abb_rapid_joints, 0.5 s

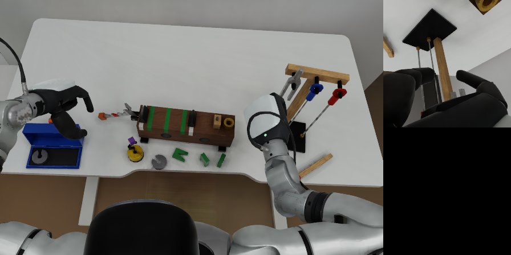R joints -27 -89 78 -40 -60 56 11, 340 -266 189, 51 -47 -72, 80 56 20, 30, tips -10 87 193, -11 134 195, -17 98 120, -37 101 116, -58 102 120. L joints -74 84 -82 13 -20 -2 -36, 360 201 169, -7 -34 -94, 99 -15 -1, 55, tips -6 68 202, -4 138 207, 5 92 125, 26 97 121, 46 100 126. Camera -22 -13 868, 45 -7 -89, -5 -100 5
T_ROB_R: MoveAbsJ [-27.2,-89.5,77.6,-40.4,-60.1,56.0,10.9], vmax, fine, tool0;
T_ROB_R: g_MoveTo 30.4;
T_ROB_R: Set_thumb [-10.3,86.9,192.6];
T_ROB_R: Set_index [-11.5,134.4,194.6];
T_ROB_R: Set_middle [-16.9,97.9,120.3];
T_ROB_R: Set_ring [-37.5,101.0,116.2];
T_ROB_R: Set_little [-57.8,102.5,120.3];
T_ROB_L: MoveAbsJ [-73.8,83.9,-81.8,12.5,-19.8,-2.0,-36.3], vmax, fine, tool0;
T_ROB_L: g_MoveTo 55.3;
T_ROB_L: Set_thumb [-5.5,68.1,202.2];
T_ROB_L: Set_index [-4.2,138.4,206.9];
T_ROB_L: Set_middle [5.2,92.2,124.6];
T_ROB_L: Set_ring [25.5,97.4,121.4];
T_ROB_L: Set_little [45.6,100.5,125.8];

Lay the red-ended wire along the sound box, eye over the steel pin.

T_ROB_R: MoveAbsJ [-16.4,-101.7,80.1,-19.3,-49.3,48.8,-37.4], vmax, fine, tool0;
T_ROB_R: g_MoveTo 28.5;
T_ROB_L: g_MoveTo 61.1;
T_ROB_L: Set_thumb [-5.5,68.5,202.2];
T_ROB_L: Set_index [-4.3,137.6,206.6];
